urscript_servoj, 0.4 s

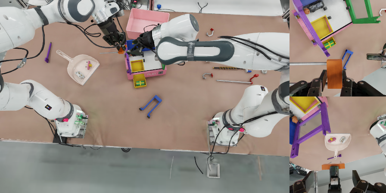R joints 82 -3 -16 -123 46 166 137, 294 107 406, 13 75 -65, -95 29 15, 73. L joints -34 -18 -4 -129 -30 111 -11, 306 161 378, -25 -38 -89, -20 -88 43, 29. Camera -207 10 1090, 32 1 -95, 5 -100 1
servoj([1.4233, -0.0450, -0.2815, -2.1514, 0.8108, 2.8932, 2.3838]) # right
rq_move(33) # right
servoj([-0.5931, -0.3169, -0.0728, -2.2434, -0.5174, 1.9332, -0.1861]) # left
rq_move(166) # left

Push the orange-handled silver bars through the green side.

servoj([1.4235, 0.0632, -0.2717, -2.0679, 0.9170, 2.9123, 2.2801]) # right
rq_move(35) # right
servoj([-0.5931, -0.3185, -0.0728, -2.2434, -0.5174, 1.9332, -0.1861]) # left
rq_move(255) # left
